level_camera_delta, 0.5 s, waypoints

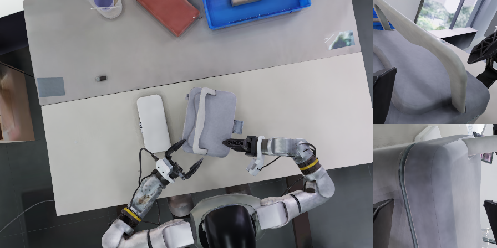R 136 1179 -18, -89 46 4, -45 -87 20, 64. L 16 1131 -39, 73 -4 68, 63 -34 -70, 76. Camera 1327, 0 100 4, 100 0 0

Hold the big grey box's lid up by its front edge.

R532465521500500502501 L522508512495501501499
